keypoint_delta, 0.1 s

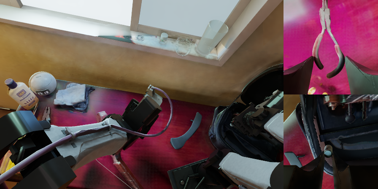R 463 553 206, 41 82 40, 64 6 -77, 13. L 65 591 208, 28 78 57, 85 8 -53, 57. Camera 686, 13 87 48, 99 -15 0

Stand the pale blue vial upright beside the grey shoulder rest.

R445501545506497498488499517 L488448511505475528518486508
